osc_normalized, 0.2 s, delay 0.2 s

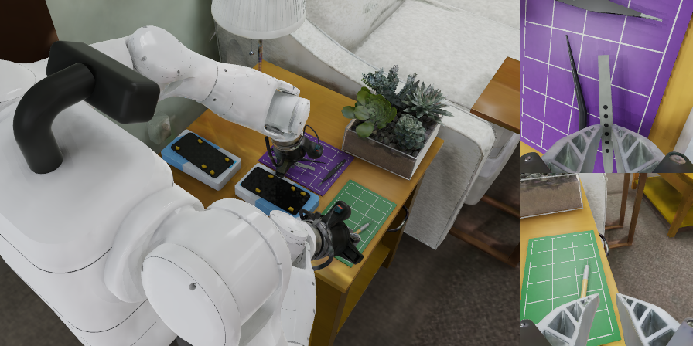R 432 -165 106, 75 -16 -64, -21 -98 0, 22. L 586 91 33, 36 10 -93, -90 -24 -37, 8. Camera -199 -396 1089, 51 38 -77, 60 -80 0

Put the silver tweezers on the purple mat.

[0.000, 0.000, 0.000, 0.000, 0.000, 0.000, 0.56, 0.005, -0.003, -0.028, -0.001, -0.003, 0.012, 1.00]
